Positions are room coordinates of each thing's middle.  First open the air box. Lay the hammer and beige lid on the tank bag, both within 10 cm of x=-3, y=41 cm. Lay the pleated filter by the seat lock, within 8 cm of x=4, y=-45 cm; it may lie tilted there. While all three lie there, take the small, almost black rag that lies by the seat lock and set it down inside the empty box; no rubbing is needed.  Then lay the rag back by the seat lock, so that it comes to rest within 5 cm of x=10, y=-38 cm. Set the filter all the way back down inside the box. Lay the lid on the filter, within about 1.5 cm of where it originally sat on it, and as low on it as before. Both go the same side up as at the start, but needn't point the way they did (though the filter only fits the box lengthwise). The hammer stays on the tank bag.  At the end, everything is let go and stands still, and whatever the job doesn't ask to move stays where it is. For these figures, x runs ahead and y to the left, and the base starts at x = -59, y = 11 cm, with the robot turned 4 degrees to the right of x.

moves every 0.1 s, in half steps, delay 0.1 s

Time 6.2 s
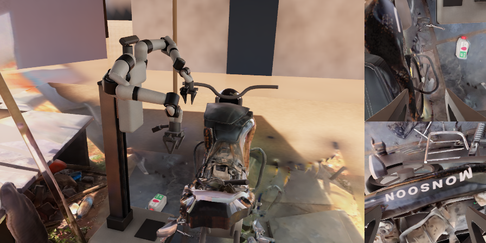C520 R490666599495599484530517594089e421587611 L509649735499600500406499533039e471565803

B517495500
B518495501
B518495501
B519495501
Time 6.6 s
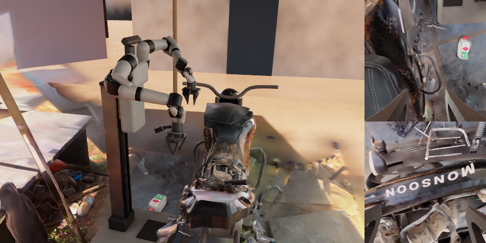C520 R494666597495599484530517594089e425587609 L514649732499600500406499533039e475565801

B519494501
B519494500
B518494501
B518494501
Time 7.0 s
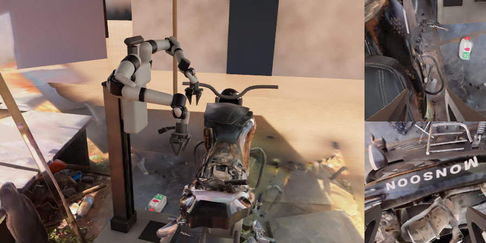C520 R498666594495599484530517594089e430587606 L518649729499600500405499533039e479565798

B518495501
B518495501
B518495501
B518495501
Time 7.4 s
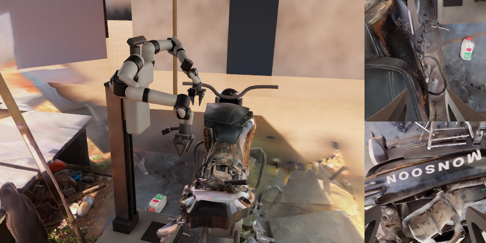C520 R503666592495599484530517594089e434587604 L522649727499600500405499532039e483565795

B518494501
B519494501
B519494501
B519494501
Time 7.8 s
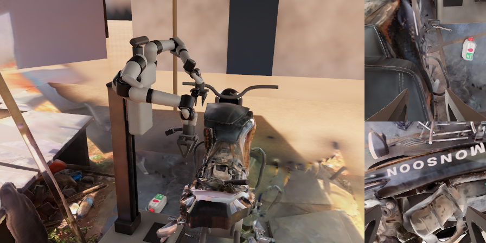C520 R507666589495599484529517594089e438587601 L526649724499600500405499532039e487565793

B518495500
B518495500
B518495501
B518495501
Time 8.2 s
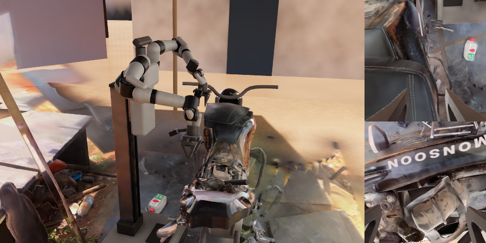C520 R511666586495599484529517594089e443587598 L530649722499600500405499532039e491565790

B518494501
B518494501
B518494501
B519494501
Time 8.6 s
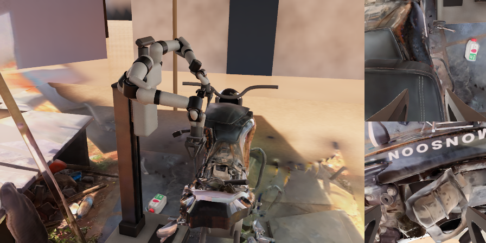C520 R515666584495599484529517594089e446587596 L534649720499600500405499532039e494565788

B519495501
B519495501
B518495501
B518495501
